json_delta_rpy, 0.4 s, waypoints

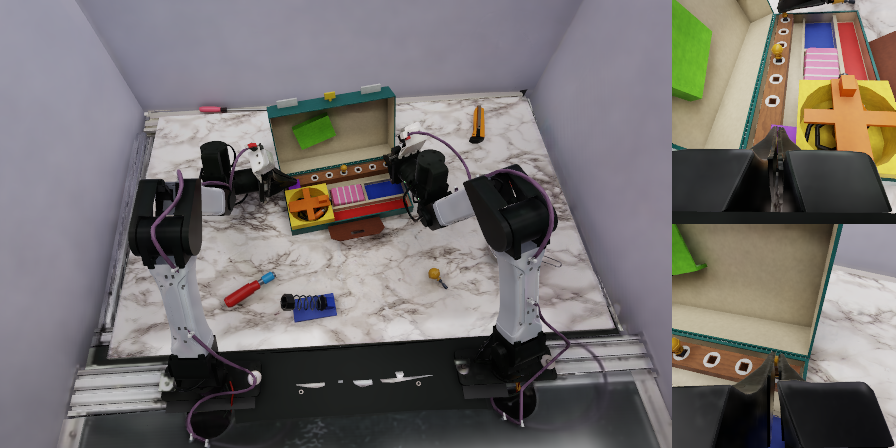R 516 -117 63, 91 39 -16, 40 -92 0, 3. L 458 135 61, 26 -96 -15, -97 -25 -8, 0. Camera -127 40 890, 48 -1 -88, -5 -100 -2

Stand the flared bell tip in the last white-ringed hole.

{"right": {"position": {"x": -1.4, "y": -0.1, "z": 25.8}, "rotation": {"roll": 0.0, "pitch": 0.1, "yaw": 0.2}, "grip": 0.00}, "left": {"position": {"x": -5.0, "y": 0.5, "z": -14.2}, "rotation": {"roll": 0.5, "pitch": 4.5, "yaw": 1.0}}}
